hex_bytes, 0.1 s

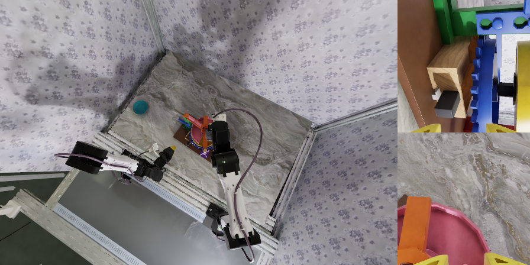R 78 676 191, -2 70 71, 100 0 3, 19. L -142 864 106, 62 24 75, 22 -97 13, 24. Camera 942, 0 97 23, 100 0 0

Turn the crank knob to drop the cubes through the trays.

7E77F57E8800800800D27800800800800800800C0F
